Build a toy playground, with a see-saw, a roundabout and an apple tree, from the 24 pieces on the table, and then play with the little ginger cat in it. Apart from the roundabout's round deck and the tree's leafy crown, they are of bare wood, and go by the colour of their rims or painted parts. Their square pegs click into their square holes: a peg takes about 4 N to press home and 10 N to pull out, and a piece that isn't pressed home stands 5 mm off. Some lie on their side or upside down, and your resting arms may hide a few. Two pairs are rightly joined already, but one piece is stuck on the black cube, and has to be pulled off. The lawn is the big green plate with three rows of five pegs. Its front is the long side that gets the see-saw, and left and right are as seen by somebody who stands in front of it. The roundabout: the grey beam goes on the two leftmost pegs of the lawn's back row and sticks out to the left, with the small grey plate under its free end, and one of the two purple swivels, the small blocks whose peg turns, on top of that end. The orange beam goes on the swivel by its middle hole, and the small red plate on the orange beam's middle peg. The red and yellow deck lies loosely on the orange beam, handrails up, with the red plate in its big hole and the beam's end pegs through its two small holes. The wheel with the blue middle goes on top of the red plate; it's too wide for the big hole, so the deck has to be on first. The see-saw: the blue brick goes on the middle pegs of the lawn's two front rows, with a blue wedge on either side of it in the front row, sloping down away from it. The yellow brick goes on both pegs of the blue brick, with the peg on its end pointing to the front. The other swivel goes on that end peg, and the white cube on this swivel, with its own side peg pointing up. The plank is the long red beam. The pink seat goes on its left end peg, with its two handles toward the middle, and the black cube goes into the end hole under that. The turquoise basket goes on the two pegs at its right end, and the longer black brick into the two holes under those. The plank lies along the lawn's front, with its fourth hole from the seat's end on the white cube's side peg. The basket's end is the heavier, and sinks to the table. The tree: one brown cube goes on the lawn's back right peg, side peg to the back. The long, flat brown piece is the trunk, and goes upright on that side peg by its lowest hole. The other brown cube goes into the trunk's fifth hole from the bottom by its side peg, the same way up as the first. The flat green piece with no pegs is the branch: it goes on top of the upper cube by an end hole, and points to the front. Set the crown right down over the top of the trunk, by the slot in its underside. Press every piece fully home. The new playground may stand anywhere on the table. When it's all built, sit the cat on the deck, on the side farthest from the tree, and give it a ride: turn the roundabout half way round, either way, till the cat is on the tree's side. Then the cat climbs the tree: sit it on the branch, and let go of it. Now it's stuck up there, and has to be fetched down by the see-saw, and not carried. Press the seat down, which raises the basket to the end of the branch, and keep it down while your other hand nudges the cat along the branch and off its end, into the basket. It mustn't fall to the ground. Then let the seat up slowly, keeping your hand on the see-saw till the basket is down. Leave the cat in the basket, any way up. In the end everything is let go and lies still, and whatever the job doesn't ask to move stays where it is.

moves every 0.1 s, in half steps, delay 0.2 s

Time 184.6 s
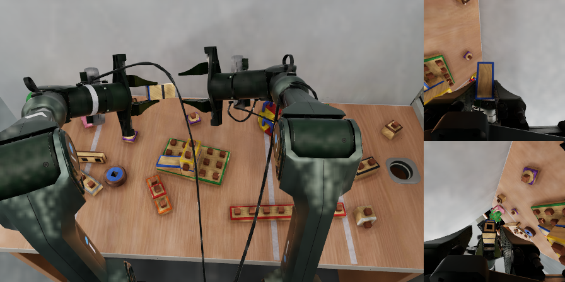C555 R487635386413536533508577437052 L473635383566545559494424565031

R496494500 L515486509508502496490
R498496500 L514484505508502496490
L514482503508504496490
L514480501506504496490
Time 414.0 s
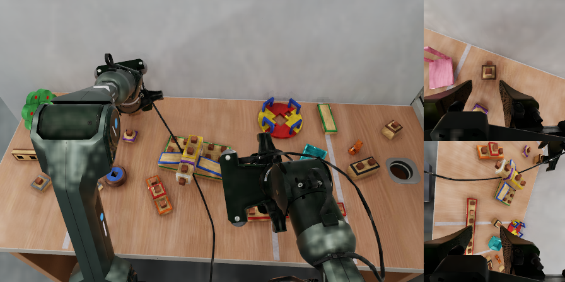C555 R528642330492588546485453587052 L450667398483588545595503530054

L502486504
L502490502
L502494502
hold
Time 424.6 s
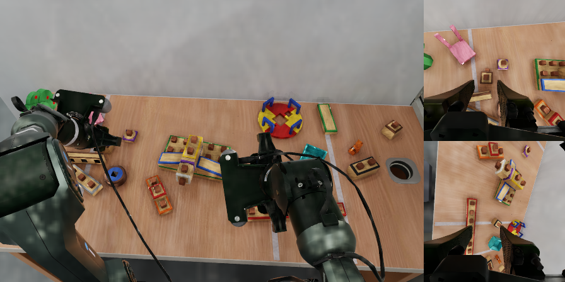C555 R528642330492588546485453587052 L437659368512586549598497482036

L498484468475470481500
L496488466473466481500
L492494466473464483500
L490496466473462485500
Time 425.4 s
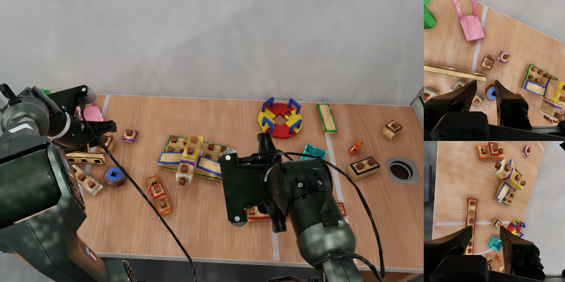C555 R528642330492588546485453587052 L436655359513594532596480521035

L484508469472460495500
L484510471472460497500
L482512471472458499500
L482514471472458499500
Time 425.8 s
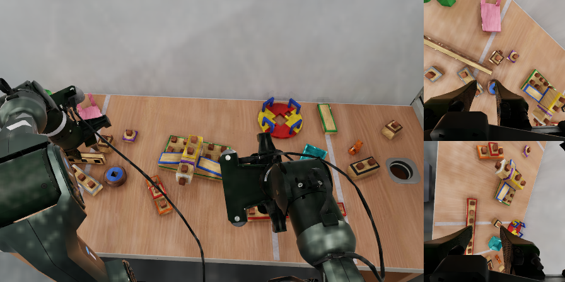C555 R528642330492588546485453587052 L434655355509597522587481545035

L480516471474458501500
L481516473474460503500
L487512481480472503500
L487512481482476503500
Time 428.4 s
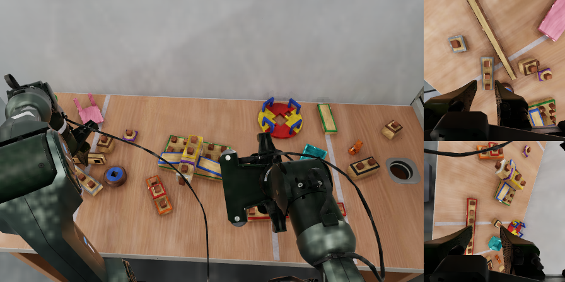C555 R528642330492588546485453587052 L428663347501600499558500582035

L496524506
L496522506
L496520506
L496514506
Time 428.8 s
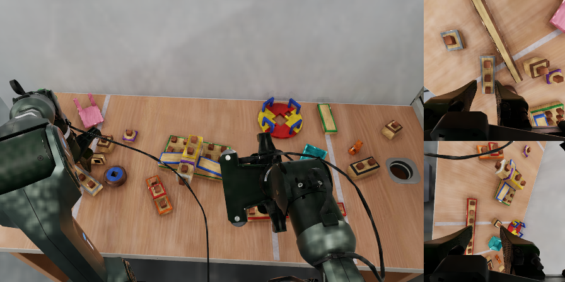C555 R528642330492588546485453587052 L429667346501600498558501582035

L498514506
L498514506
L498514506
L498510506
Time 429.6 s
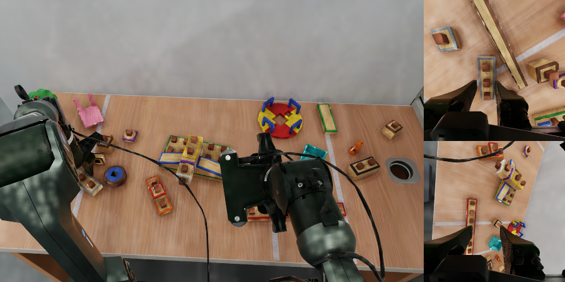C555 R528642330492588546485453587052 L428671347501600498558501582021

L498500504502500500488
L498500504502500500488
L498500504502500500488
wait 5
L498482502
L498464502
L490452497500496500490
L483444491500492500490
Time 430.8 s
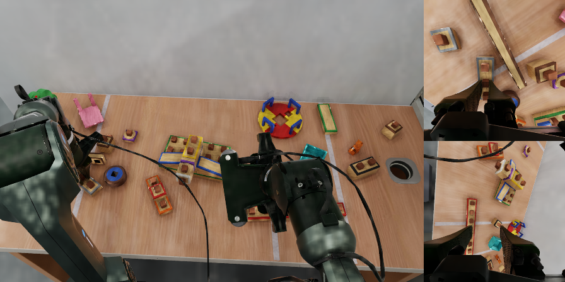C555 R528642330492588546485453587052 L428670347500600499558500581013

L471442474498484500490
L458442464498478498490
L460452462498478498490
L468464468498482498490
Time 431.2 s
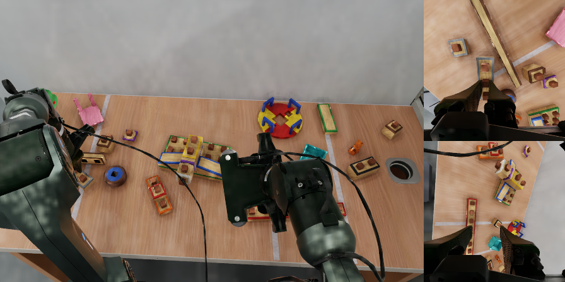C555 R528642330492588546485453587052 L423663346500600501553499585013

L481476473498488498490
L485480477498490498490
L491482482498492498490
L493486484498494498490
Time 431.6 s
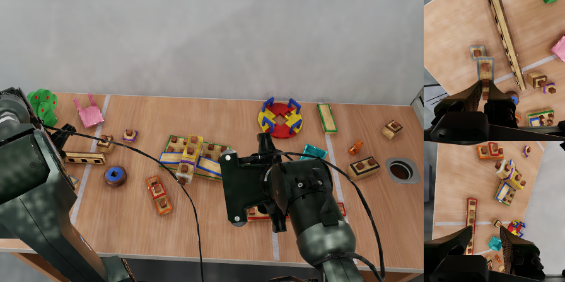C555 R528642330492588546485453587052 L418661343500600501545500589013

L495490486498494498490
L495496484498494498490
L495498486498494498490
L499498488
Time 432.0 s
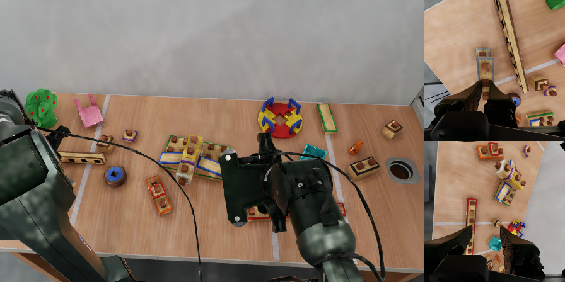C555 R528642330492588546485453587052 L416661341500600500543500590013

L503496488
L503496490
L503496490
L506496492
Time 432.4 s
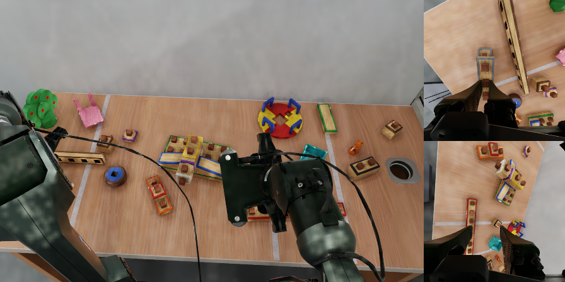C555 R528642330492588546485453587052 L416661341500600500541500591013

L506496492
L506496492
L504496494
L504496496
L502498496
L502498498
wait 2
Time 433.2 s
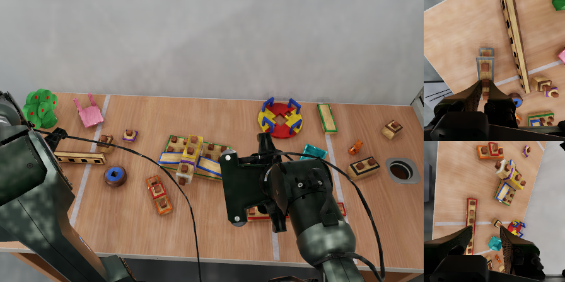C555 R528642330492588546485453587052 L416661340501600499541500591013

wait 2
L492500504
L484500507
L480500509500498498490
L479504511
L481508511
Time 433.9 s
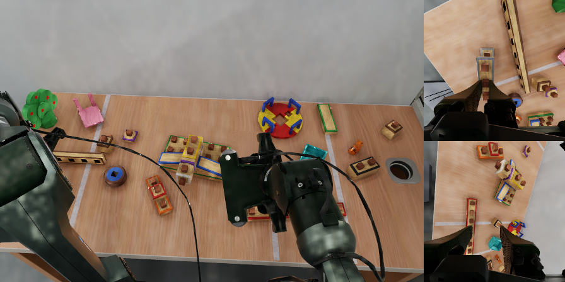C555 R528642330492588546485453587052 L415660340501600500540500592013

L484508509
L490512507
L492516506
L494514506
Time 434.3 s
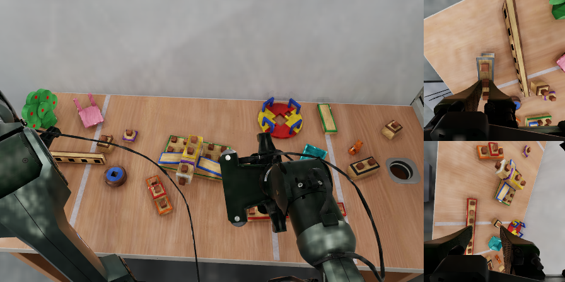C555 R528642330492588546485453587052 L413661341502600499540500592013

L494512504
L496508504
L496508504
L496508504
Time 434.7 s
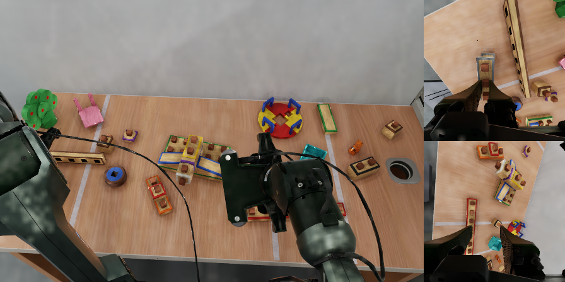C555 R528642330492588546485453587052 L413662341502600499540500592013

L496508504
L496506504
L496504504
hold
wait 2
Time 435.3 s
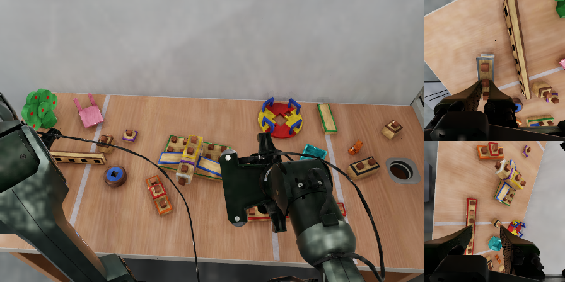C555 R528642330492588546485453587052 L412663341502600499540500592013

hold
L498492502
L498486504
L498488502
L500490502
L502500498500500500490
L502506498
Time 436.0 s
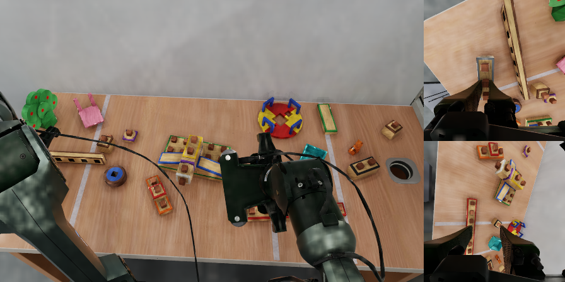C555 R528642330492588546485453587052 L412662342501600500540500592013

L502508498
L504506498
L502504498
hold
hold
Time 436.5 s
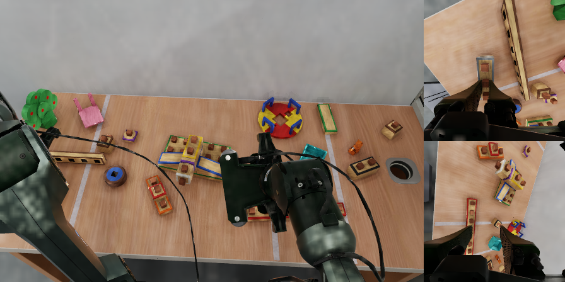C555 R528642330492588546485453587052 L412662342502600500540500592013

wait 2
L502504498
L504508498
L502510498
L502512500
L500514500
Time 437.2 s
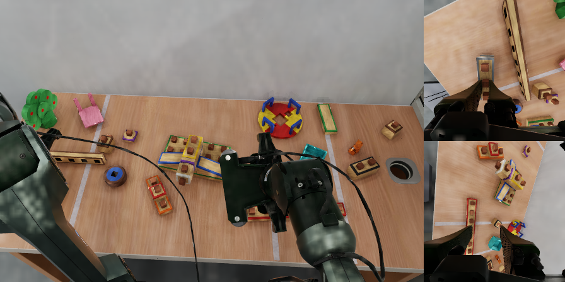C555 R528642330492588546485453587052 L412664341502600499540500592013

L500514500
L502512500
L500506500
hold
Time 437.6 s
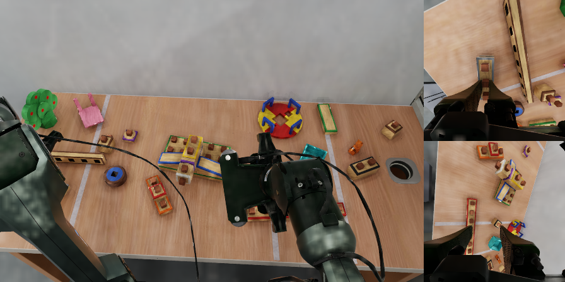C555 R528642330492588546485453587052 L412666341502600499540500592013

hold
L504508498498500498490
L508514494496500496490
L510520491494500494490
L513524489492500494490
L513524487492500492490
L513520485492498492490
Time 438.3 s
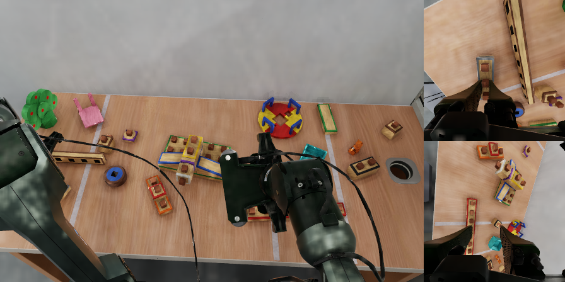C555 R528642330492588546485453587052 L412667341502600499540500592013

L513518487494500494490
L513518487494500494490
L513518487492500494490
L513518487492498494490
L508508494496500496490
L500500498500500500490
L498502500500500502490
L498506502
L498506502
L498504500
L498504500
L498506500
L498504500
L498504500
L498504502
L498504502
L498504502
L498504502
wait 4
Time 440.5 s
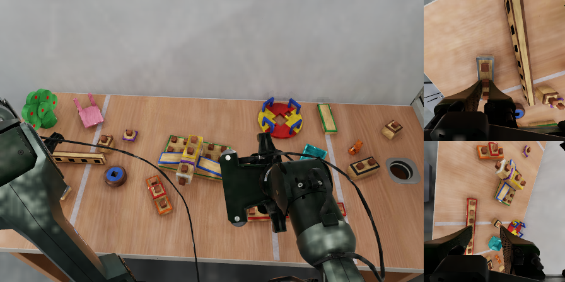C555 R528642330492588546485453587052 L412667341502600499539500592013

L500484500502500502490
L502466500
L507448510508500506490
L511430517513500509490
L522418531517498511490
L532416538519496511490
L548422546516494507490
L559428549516494503490
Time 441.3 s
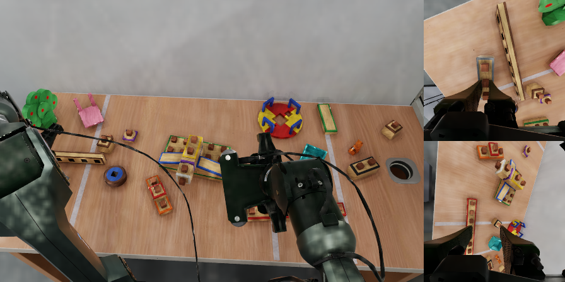C555 R528642330492588546485453587052 L414659346496600507539495592013

L548442536512496501490
L554450533508496500490
L564452537508494498490
L570452540508494498490
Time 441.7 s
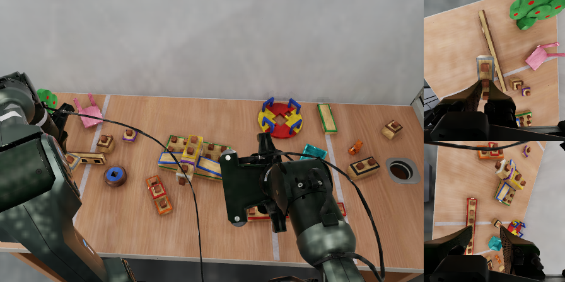C555 R528642330492588546485453587052 L421653353494599513536490593013

L576456540508492496490
L578458536506492494490
L580462534506492494490
L582470532502494492490
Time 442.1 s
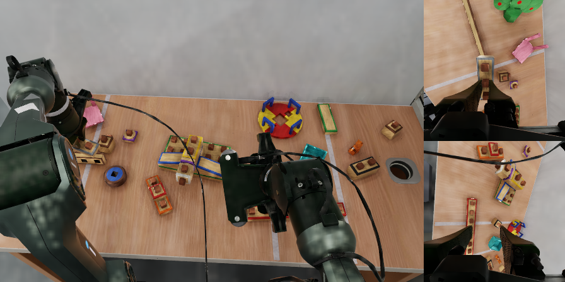C555 R528642330492588546485453587052 L432650361495599516533487594013

L586478530500494492490
L585482526498494492490
L587486521495494490490
L589490519495494490490
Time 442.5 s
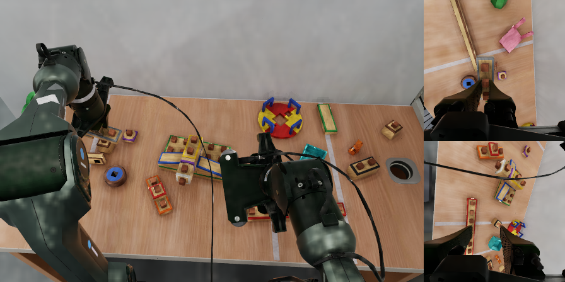C555 R528642330492588546485453587052 L445649368497599517529485594013

L587492515494494492490
L589498511492494492490
L589502509490496493490
L583506508490496495490
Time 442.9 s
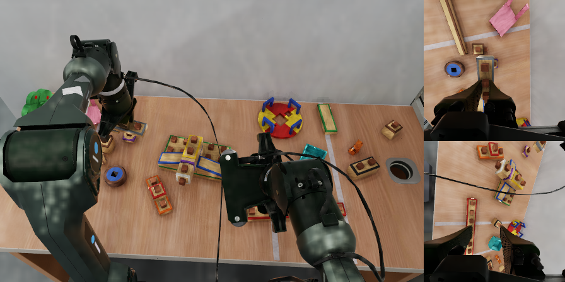C555 R528642330492588546485453587052 L459651372500599515526486596013

L576510504490498495490
L568512502488498497490
L558510499490498497490
L542500496492498496490
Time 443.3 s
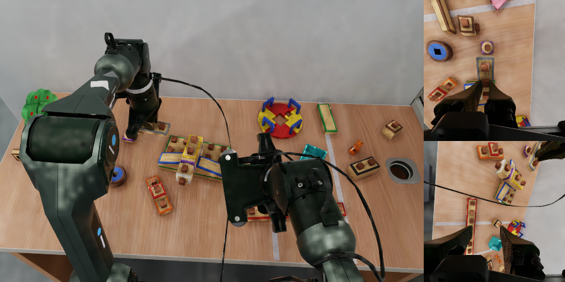C555 R528642330492588546485453587052 L471656375501600509524491597013

L532498494492500498490
L528496497492500498490
L526498495494500498490
L522496493494500498490
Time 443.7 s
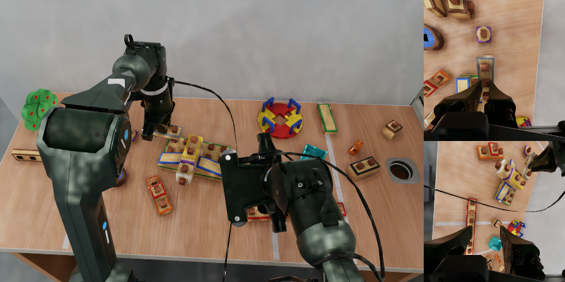C555 R528642330492588546485453587052 L476660376502600505524494597013

L516490493
L516490495496500498490
L516490495496502498490
L516492495496502498490
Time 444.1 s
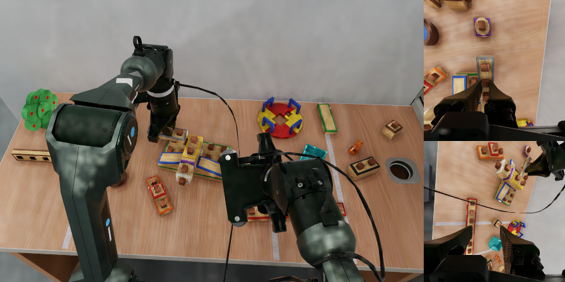C555 R528642330492588546485453587052 L478662376501600503524497597013

L514492493496502498490
L512486493
L510480495
L508480496
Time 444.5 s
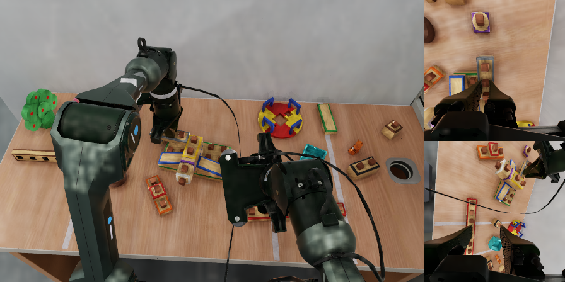C555 R528642330492588546485453587052 L479664376501600501524499597013

L508480494
L508480494
L508480494
L506482494
L504484496
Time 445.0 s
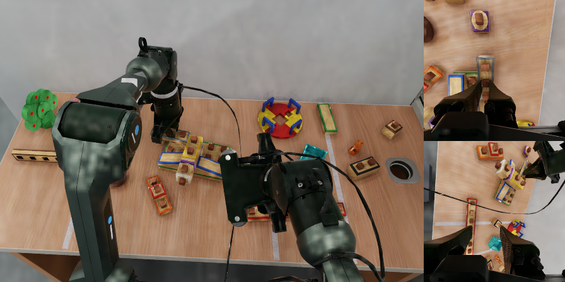C555 R528642330492588546485453587052 L480664376502600501524499597013

L502488498
L500490500
L500494500
hold
